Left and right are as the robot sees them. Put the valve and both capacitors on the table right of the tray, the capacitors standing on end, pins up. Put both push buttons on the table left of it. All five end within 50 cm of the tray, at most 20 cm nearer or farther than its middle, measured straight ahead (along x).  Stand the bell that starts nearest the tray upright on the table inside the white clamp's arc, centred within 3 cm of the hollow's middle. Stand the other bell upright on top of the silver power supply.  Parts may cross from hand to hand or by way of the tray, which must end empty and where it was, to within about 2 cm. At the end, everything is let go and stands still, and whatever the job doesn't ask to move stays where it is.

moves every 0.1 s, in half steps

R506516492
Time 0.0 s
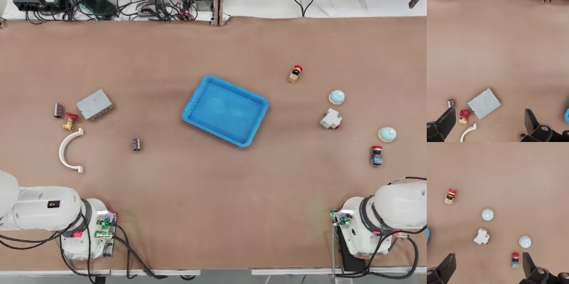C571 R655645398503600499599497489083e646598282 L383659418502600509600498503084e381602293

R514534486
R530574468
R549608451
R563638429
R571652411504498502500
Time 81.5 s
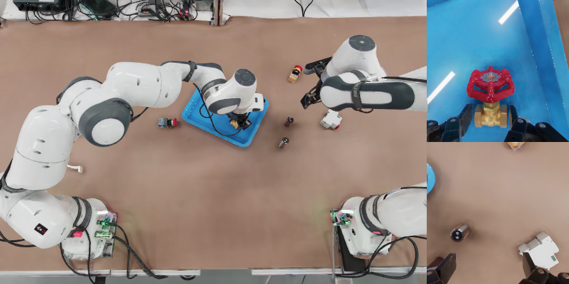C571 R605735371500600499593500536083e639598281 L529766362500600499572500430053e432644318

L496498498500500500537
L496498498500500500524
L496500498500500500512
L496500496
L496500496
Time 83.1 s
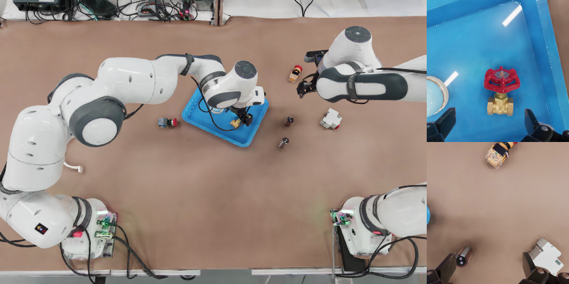C571 R603734383500600503600500510083e636601289 L526754366498600501575502434084e429639317

R486574692510576496500 L429422571474448506500
R484578696514578494500 L423452589470438508500
R482572686520574494500 L433490589470438506500
R480564674524570494500 L447518581472442506500
R482552636520554496500 L477532556476456504500
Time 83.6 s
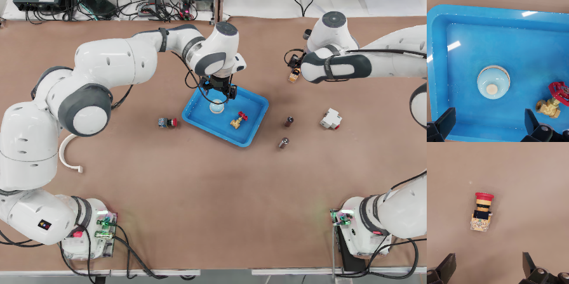C571 R600743414506599513592500461083e628613311 L506745384493599488594503465084e423637321

R489542602516538496500 L500534534480468502500
R495530566510522496500 L522528512484482498500
R504520540506512496500 L532518500488490494500
R506514522504504498500 L532508494490494494500
R508512514 L532504490490496494500
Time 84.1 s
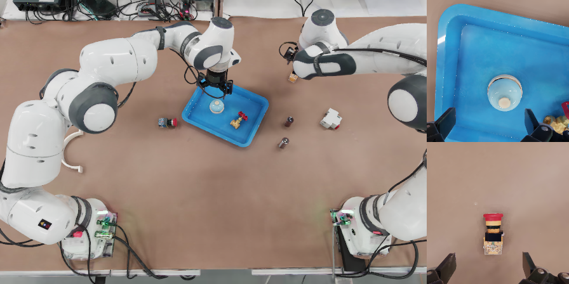C571 R598746424509598518587501450083e623619317 L504748388492598484597503475084e423643325

R510514512 L530502490490498494500
R510514510 L528504490490498494500
R508514508 L526506496494500494500
R504512506 L520504504
R500508504 L512498508
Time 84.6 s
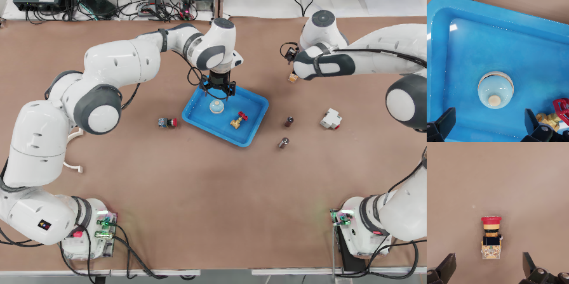C571 R599748424509598518586501450083e623619318 L508750386495598480597501477084e425646325

R498504504 L504494508
L498492506
L496494502
L496496500
L494498498
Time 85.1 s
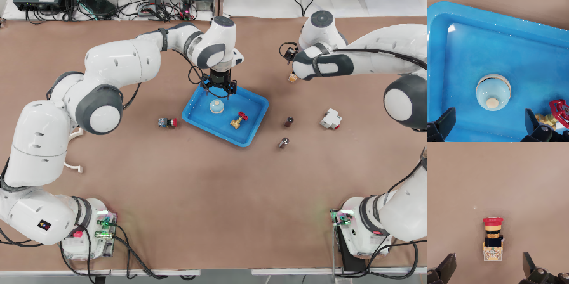C571 R599748425510598519587501450083e622620318 L508749387496598480597499476084e425647325

L494498498
L494498498
L494498498
L496498498
L496498498
L496498496
L496498496
L496498496
L496498498
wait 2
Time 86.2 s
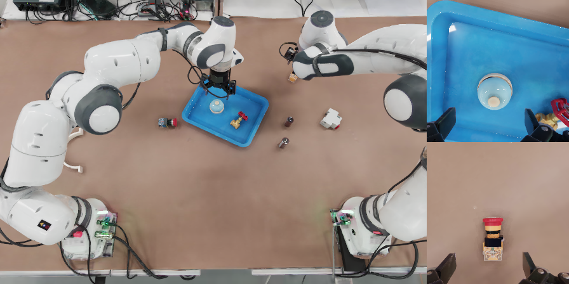C571 R599748425510598519587501450083e622620318 L508749386495598480597500475084e425646325

hold
hold
hold
hold
hold
R502508500498502500481 L502506500496490500500
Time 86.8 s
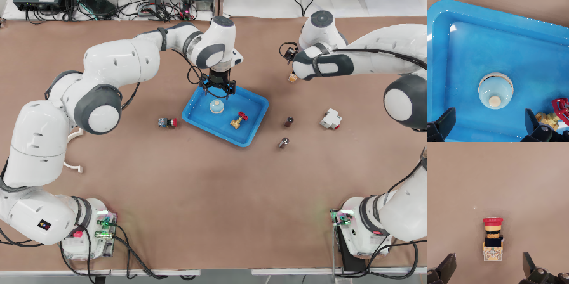C571 R599748425510598519587501450083e622620318 L508749386495598480597500476084e424646325

R502516500498502500481 L502510500492480498500
R502536506498504500481 L502520500484458498500
R504558512500506500500 L502530500478440498500
R504572516500506500500 L502544500472432500500
R500578522502506500500 L504552500468432502500
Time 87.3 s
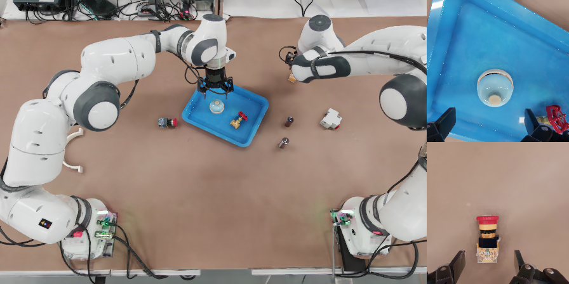C571 R600754424511598517586499449064e622622320 L507751385505595468600496503084e422648328

R498570526504506502500 L510568496472442504500
R496560528504506502500 L516580494478454504500
R494548528504506502500 L520576494486470504500
R494538526504504502500 L524570496494482502500
R494524524504504504500 L524546502498488502500
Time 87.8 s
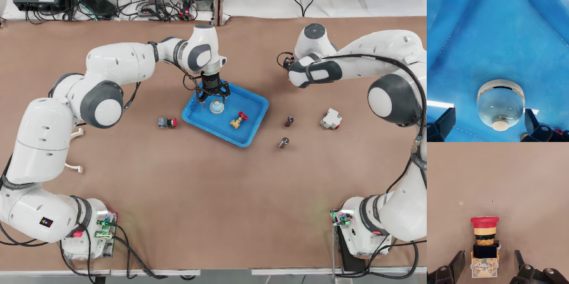C571 R600764425512598516586498449064e620628325 L505763382511590459597499524084e421654331

R494516522504504504500 L524526506500492502500
R494510520504504504500 L522510508500494502500
R494508518504504504500 L522506510502494500500
R494508516504504504500 L520508508500494502500
R494508516504504504500 L518510506500494502500
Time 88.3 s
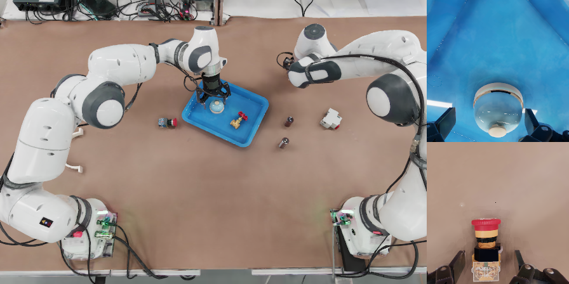C571 R600764426511598517586499449064e619629325 L507764382511590459597500526084e422656331

R494510514504504502500 L516510506
R496508510 L512508506
R496506506 L506504506
R498502502 L500500506
L496496504
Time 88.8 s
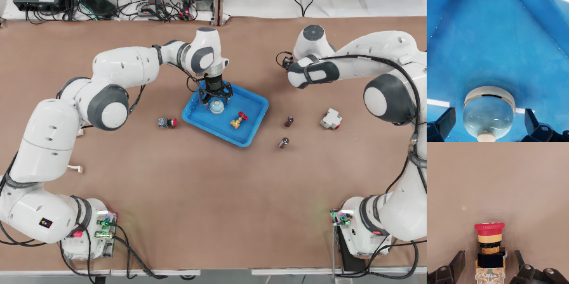C571 R600766428511598518585501448064e619630326 L509766383512590459596500528084e423659331

R498496498 L494496502
R500496498 L494496500
R500498496 L494498500
R500498496 L494498498
R500498496 L494498500
R500498496 L494498500
R500498496 L494498500
R500498496 L494498500
R500498496498500500460 L494498500502500500460
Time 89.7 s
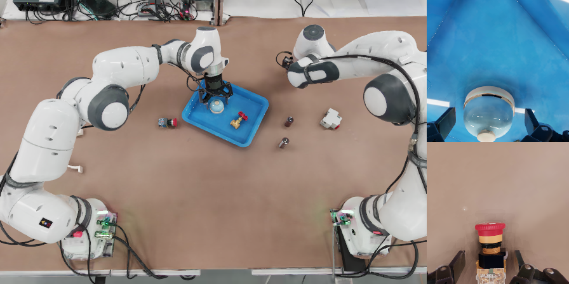C571 R600766428511598518585501447063e619630326 L509766383512590459596500528084e423659331

R500498496498500500460 L494498500502500500460
R500498496498500500460 L494498500502500500460
R500498496498500500460 L494500498502500500460
R500498496498500500464 L496500498502500500460
R500498496498500500464 L500500500502500500460
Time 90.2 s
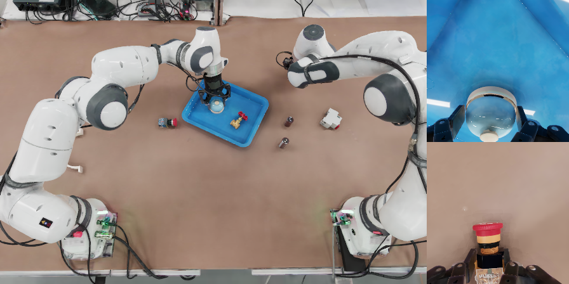C571 R600765428511598518585501447036e619630326 L508765383512590459596500528065e423658331

R500498496498500500464 L502500500500500500460
R500498496
R500498496
R500498496
R500498496
R498476498 L502482502
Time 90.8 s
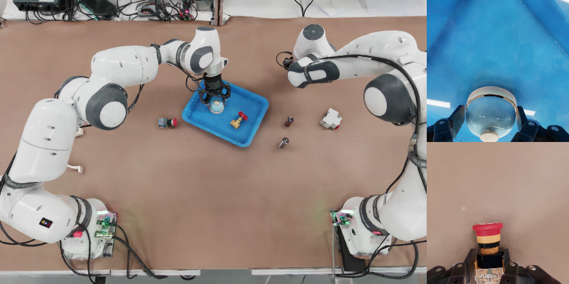C571 R600765428511598518585500447036e619630326 L508765383512591459596500528065e422657331

R496456498 L502462500
R470412484500496502490 L474430498500494500490
R446378469500490502490 L446404489502490502490
R413362443500484502490 L400396477500482502490
R391358423500478502490 L366398467500474502490
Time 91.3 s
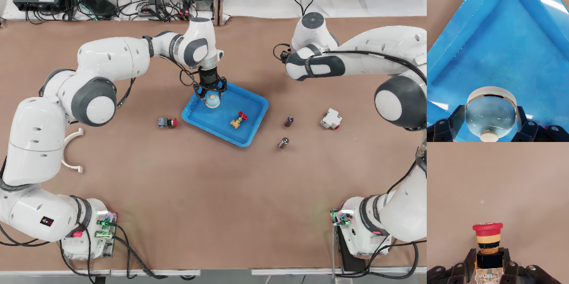C571 R591749425509598517587501450036e619622319 L501754385512592463595501532065e417646329

R371392403500474500490 L337422450500466502490
R361424394500472500490 L321444438500462500490
R355464394500470498490 L315468428500460500490
R355490398502472498490 L315482424502460500490
R355504406504472496490 L319488424502460498490
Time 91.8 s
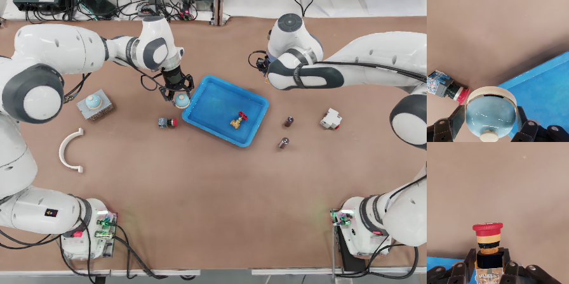C571 R563736405504599516594501465036e617614307 L471747380517593467586503551065e400621319

R355506412506472496490 L325488428504462498490
R355504416506474496490 L329486430504462496490
R351502420506474496490 L333484432506462494490
R347502426506474496490 L337482432506462494490
R341502432508474498490 L339480434506462492490
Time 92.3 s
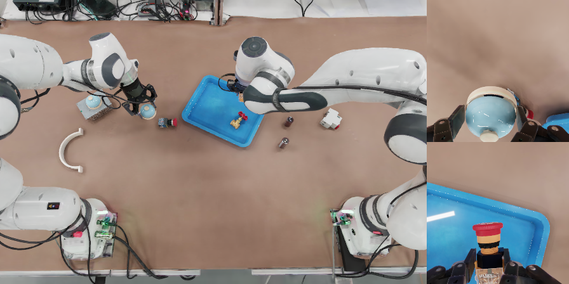C571 R531735381501599515599501485036e609614301 L432748366523594473568504573065e388606300

R335508436508474498490 L341480434506462492490
R333512438508474498490 L345478434508462492490
R329514440508474498490 L347480434508462492490
R325516442510474498490 L351478434508462492490
R323516442510474500490 L353478434506460490490
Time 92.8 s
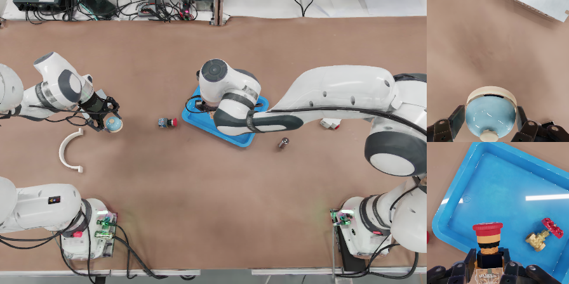C571 R501735361498599515600501504036e598621298 L399748352530593480547504588065e382599284

R321518442510474500490 L353478434508460490490
R321536442510476500490 L355488434508460488490
R323552444510476500490 L359494434506460486490
R333580454510478500490 L369512439506462486490
R342602460510478502490 L377526445506464488490
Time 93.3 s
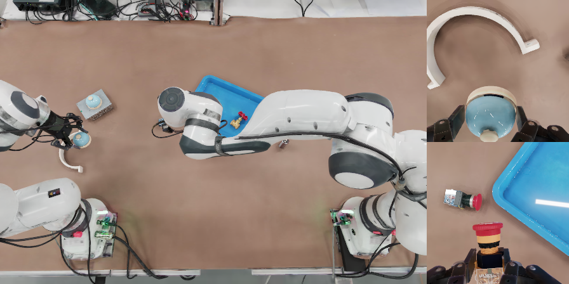C571 R471740342496599516598501521036e583636295 L369750336538592489522503597065e377598274

R374600483510484502490 L406528463506472490490
R402588501510486502490 L430530481504480492490
R436558521510492502490 L462522504504490494490
R460528534510494502490 L482514518504496496490
R478508538510496502490 L492508528506500496490
